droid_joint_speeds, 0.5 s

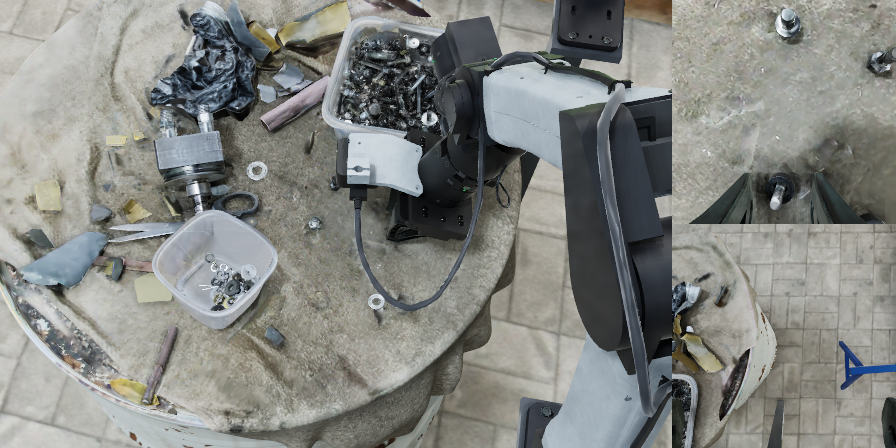R joints -13 77 99 -83 -7 -11, 278 -354 322, 49 0 -87, -1 -100 -1, 98. L joints -68 104 57 -39 -24 -75, 182 47 22, 40 9 -91, 16 -99 -3, 30. Camera 177 428 792, 8 -43 -90, -98 -18 0

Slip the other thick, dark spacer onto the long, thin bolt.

[0.00, 0.00, 0.00, 0.00, 0.00, 0.00, 0.00, 0.01, -0.20, 0.06, -0.08, 0.02, 0.01, 0.68]
